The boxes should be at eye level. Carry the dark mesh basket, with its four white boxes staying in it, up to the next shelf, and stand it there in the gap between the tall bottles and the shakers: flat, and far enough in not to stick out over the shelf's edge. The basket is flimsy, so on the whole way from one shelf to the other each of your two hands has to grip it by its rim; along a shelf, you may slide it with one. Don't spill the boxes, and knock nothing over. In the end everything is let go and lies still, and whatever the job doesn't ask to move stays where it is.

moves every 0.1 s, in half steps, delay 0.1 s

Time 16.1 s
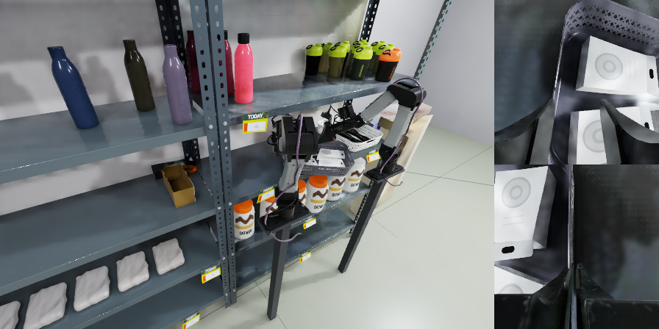C536 R595664534408540502512523597004 L547655503520540589593465495045

R503498488 L468466551519498520500
R502498489 L470464552518498517500
R502498492 L470462552518498517500
R501498491 L471462550519498515500
R501498491 L474462545518498513500
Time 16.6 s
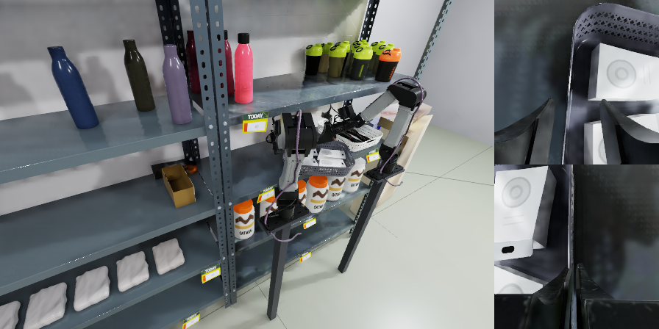C536 R595664534408540501511523597004 L546656506520541589595471492045

R502498492 L477464540517496510500
R502498492 L478462538517496510500
R502498492 L479460536518494508500
R502498492 L479460536518494508500
R502498492 L479460536518494508500
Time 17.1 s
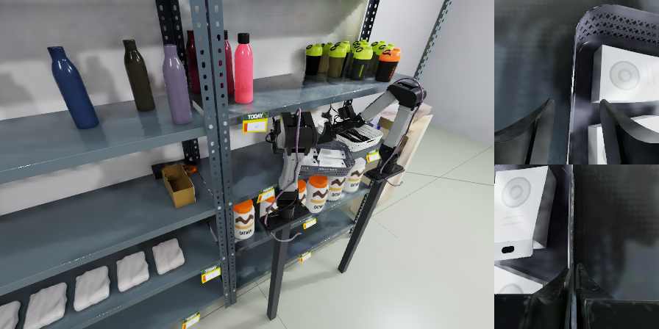C536 R595664534408540501511523597004 L545656507520541589596472491045

R501498494 L479460536518494508500
R501498494 L479462536517494507500
R499498495 L479462536517494507500
R499498495 L479462536517494507500
R499498497 L479462536517494507500
R499498497 L479462536517494507500
